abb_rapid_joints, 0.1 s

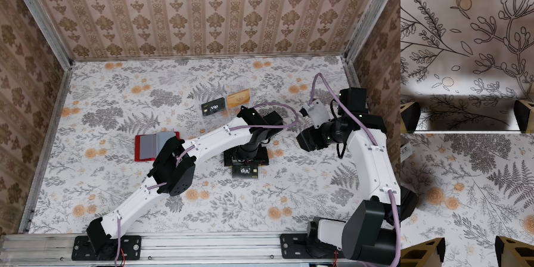R joints -10 72 58 -53 -20 -35, 285 -300 153, 42 26 -87, 49 -87 -2, 45. L joints -58 151 142 -81 1 -59, 261 -119 15, -2 1 -100, 1 -100 -1, 85. Camera -162 -1 947, 50 3 -86, 0 -100 -3
T_ROB_R: MoveAbsJ [-9.8,71.7,58.1,-52.9,-19.7,-35.0], vmax, fine, tool0;
T_ROB_R: g_MoveTo 44.7;
T_ROB_L: MoveAbsJ [-58.0,151.4,141.5,-80.9,0.6,-58.6], vmax, fine, tool0;
T_ROB_L: g_MoveTo 84.9;

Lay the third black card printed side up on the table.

T_ROB_R: g_MoveTo 45.8;
T_ROB_L: MoveAbsJ [-58.1,151.6,142.1,-81.1,0.1,-58.3], vmax, fine, tool0;
T_ROB_L: g_MoveTo 93.8;
